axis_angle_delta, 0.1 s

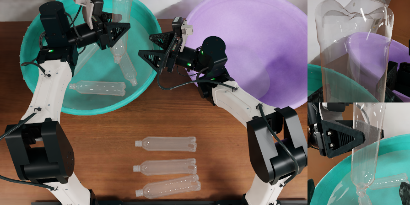R 443 56 280, 35 94 5, 85 -29 -44, 93. L 502 132 309, 48 -86 -15, -81 -50 30, 50. Camera 19 34 900, 37 1 -93, -1 -100 -2

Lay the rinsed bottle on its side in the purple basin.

right position: 0.7 3.4 0.3; rotation: 0.23 0.41 0.88 2.3
left position: -0.8 0.2 4.6; rotation: -0.62 -0.49 -0.61 3.5; gripper: 0.8
